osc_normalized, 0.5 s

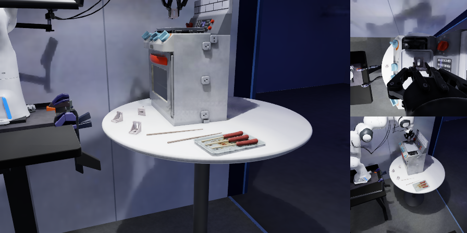R 692 100 449, 6 26 -96, 99 -13 3, 36. Camera 134 -1094 367, 41 86 -29, 90 -43 0

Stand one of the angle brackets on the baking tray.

[0.080, 0.006, -0.146, 0.012, -0.011, -0.007, 0.42]
